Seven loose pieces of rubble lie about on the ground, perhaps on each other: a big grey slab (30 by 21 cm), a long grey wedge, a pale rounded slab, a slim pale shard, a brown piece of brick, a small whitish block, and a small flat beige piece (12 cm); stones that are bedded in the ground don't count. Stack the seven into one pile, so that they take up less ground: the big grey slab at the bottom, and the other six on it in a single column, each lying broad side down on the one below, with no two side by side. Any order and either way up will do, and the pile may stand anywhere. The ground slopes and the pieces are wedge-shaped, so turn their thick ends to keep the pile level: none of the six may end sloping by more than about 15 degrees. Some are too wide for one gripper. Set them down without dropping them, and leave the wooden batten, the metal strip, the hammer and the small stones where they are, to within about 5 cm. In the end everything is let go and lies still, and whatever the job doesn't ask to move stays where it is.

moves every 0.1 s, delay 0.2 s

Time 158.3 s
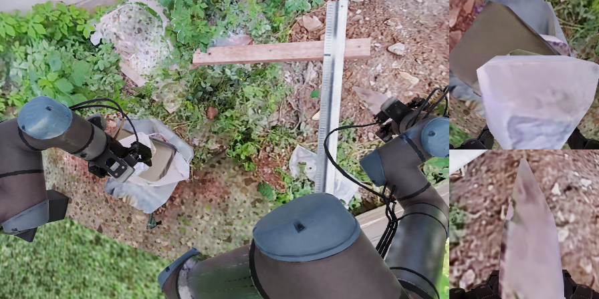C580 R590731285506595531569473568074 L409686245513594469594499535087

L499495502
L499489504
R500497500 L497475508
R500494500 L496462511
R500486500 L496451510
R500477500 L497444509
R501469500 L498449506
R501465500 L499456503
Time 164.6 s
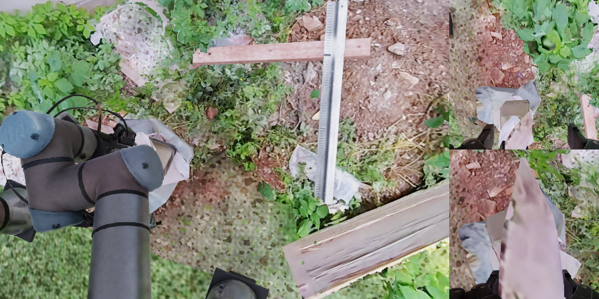C580 R405676256499600495569504572074 L350631283538592492533495594087

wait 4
R500504499500500501490
R500507498
R500508499
R500509499
R500507500
R501504500
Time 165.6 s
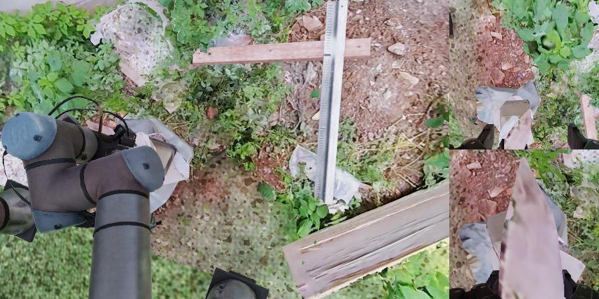C580 R405678256498600495569505572074 L350631283538592492533495594087

R501502500
hold
hold
R501500500500500501514
R500500500500500501514
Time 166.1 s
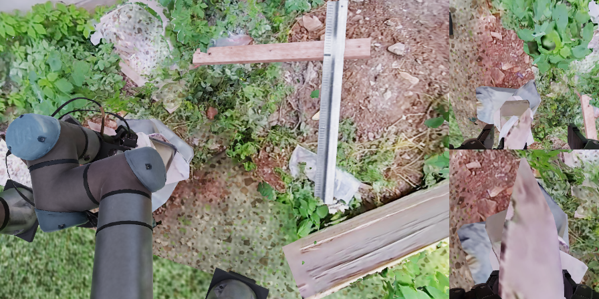C580 R405679256498600495569505572074 L350631283538592492533495594087

R500499501500500500514
R500499501500500500514
R500499501500500500514
hold
hold
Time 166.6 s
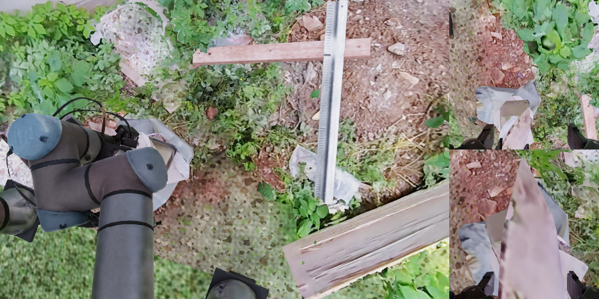C580 R405679256498600495569505572087 L350631283538592492533495594087

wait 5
R500492500
R500485500
R502468499
R505452498
R512439491
R519431485
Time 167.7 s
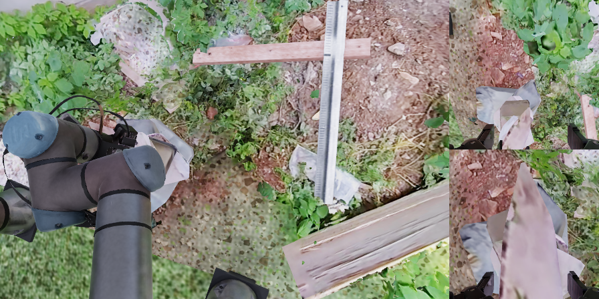C580 R405675256498600494569506572087 L350631283538592492533495594087

R524429480
R526429477
R523440479
R520451482
R514467487
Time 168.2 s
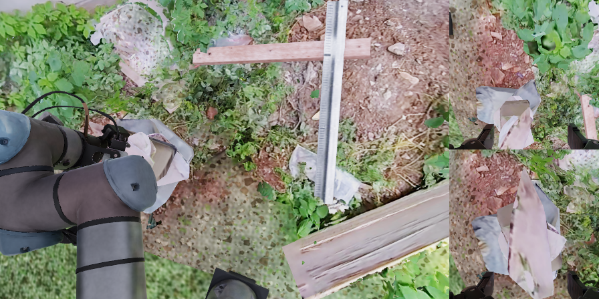C580 R411654251497600494569506572087 L350631283538592492533495594087

R509480492
R505489495
R502494497
R501497499
hold
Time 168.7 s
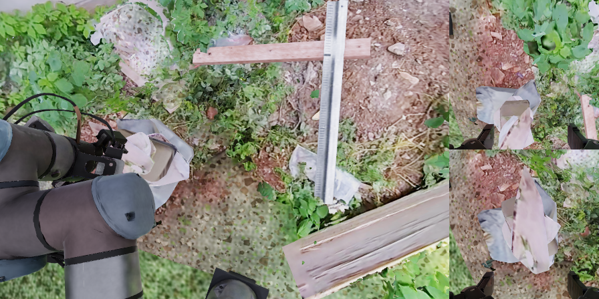C580 R414646248497600494569506572087 L350631283538592492533495594087

hold
R499502501
R499502501
R499502501
R499502501
R499502501
R499502501
R499502501
R499502500
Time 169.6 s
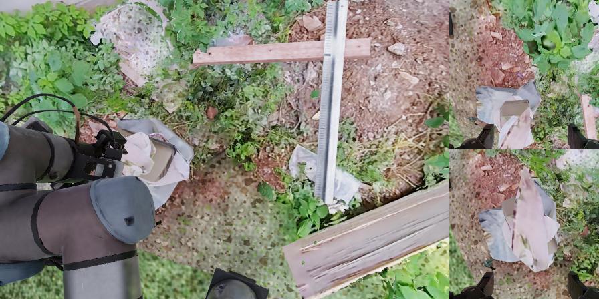C580 R415646248497600495569505572087 L350631283538592492533495594087

hold
hold
hold
hold
hold
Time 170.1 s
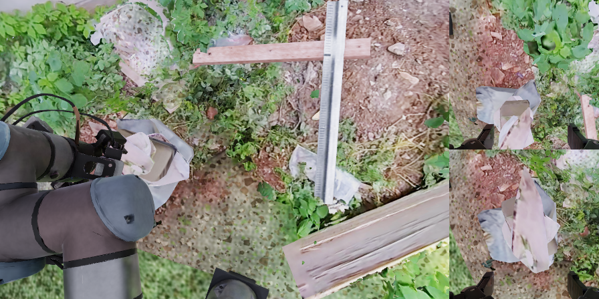C580 R414646248498600495569506572087 L350631283538592492533495594087

hold
hold
hold
hold
hold
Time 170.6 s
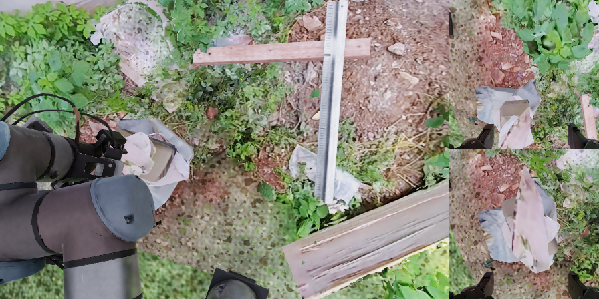C580 R414646248498600495569506572087 L350631283538592492533495594087

hold
hold
hold
hold
hold
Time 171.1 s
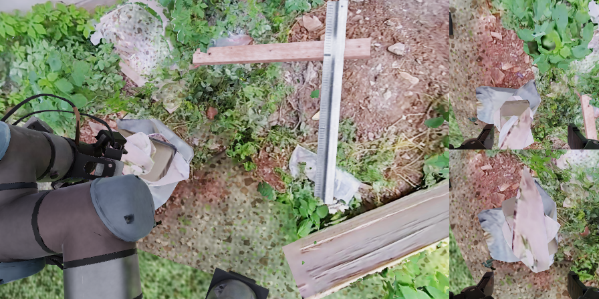C580 R414646248498600495569506572087 L350631283538592492533495594087

done
